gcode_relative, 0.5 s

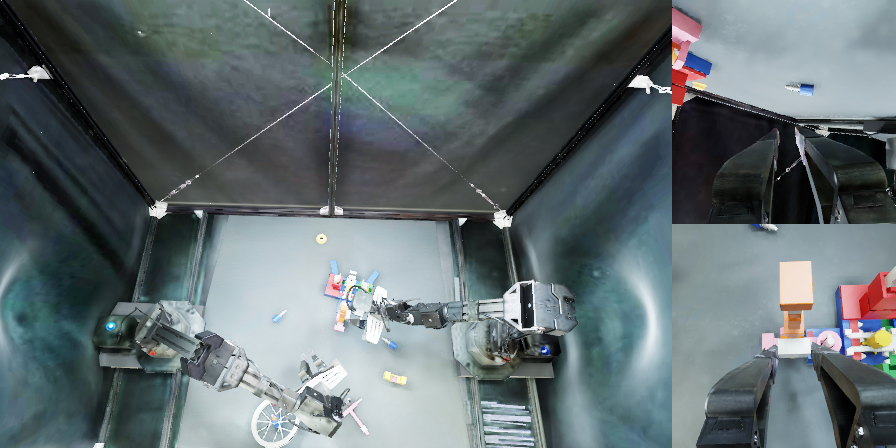R 61 -63 93, 15 71 -69, 97 -23 -3, 23. L -54 54 102, 73 30 -61, -54 80 -25, 13. Camera -202 5 1269, 43 -2 -90, 2 -100 3

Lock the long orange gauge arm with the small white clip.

T1 G91 G1 X1.0 Y0.1 Z-1.4 A-0.1 B0.0 C0.1 S0.0
T2 G91 G1 X0.0 Y0.0 Z0.0 A0.0 B0.0 C0.0 S12.9
